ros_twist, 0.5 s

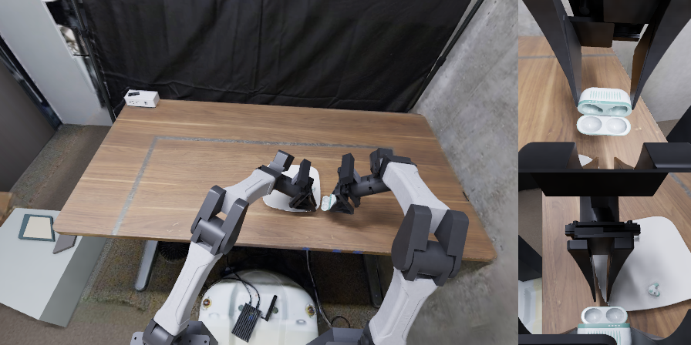R 411 -205 101, 16 72 -68, 97 -24 -3, 58. L 420 -146 51, -22 -92 -33, -98 21 7, 18. Camera -54 44 826, 62 0 -78, 4 -100 3

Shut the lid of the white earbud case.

right_twist: {linear: {x: 0.000, y: 0.000, z: 0.000}, angular: {x: 0.00, y: 0.00, z: 0.00}}
right_gripper: {position: 0.048}
left_twist: {linear: {x: 0.002, y: 0.000, z: 0.002}, angular: {x: 0.00, y: 0.01, z: -0.01}}
left_gripper: {position: 0.017}
